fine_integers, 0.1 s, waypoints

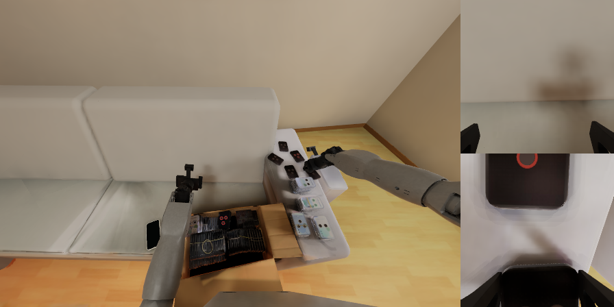R 677 -423 245, 32 12 -94, 28 -96 -3, 60. L 604 280 251, 80 7 -59, -1 -99 -13, 89. Base. Camera 158 59 971, 66 0 -75, 0 -100 0
67662,-42288,24514,-29942,-4249,-5174,5991,60444,28025,25084,-27028,962,-13590,8893,0,0,0

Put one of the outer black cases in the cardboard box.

67643,-42459,24466,-30093,-4302,-5204,2700,60436,28027,24988,-27017,964,-13614,8892,-61,23,5
